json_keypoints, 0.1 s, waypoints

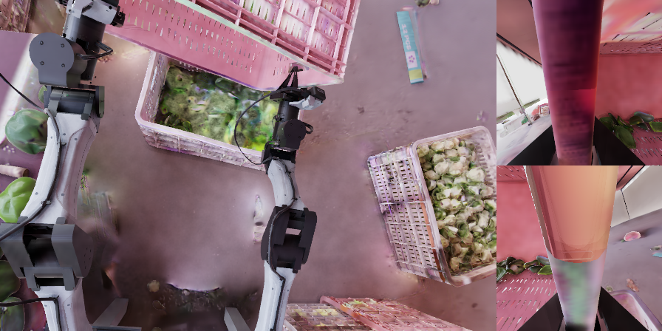R 736 -198 121, 97 -5 22, 5 -91 -40, 15. L 696 230 389, 91 -13 38, 3 -92 -39, 15. Camera 302 32 850, 21 -17 -96, 13 -97 20
{"right": {"points": [619.2, -192.5, 94.0, 735.2, -181.9, 127.7, 736.9, -214.2, 113.6]}, "left": {"points": [585.9, 245.5, 342.9, 696.1, 213.5, 382.1, 695.0, 245.9, 395.9]}}

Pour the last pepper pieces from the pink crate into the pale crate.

{"right": {"points": [605.3, -182.4, 91.7, 711.3, -193.9, 147.7, 711.4, -212.3, 140.0]}, "left": {"points": [578.4, 261.1, 334.9, 670.7, 223.4, 402.5, 670.5, 241.9, 410.1]}}
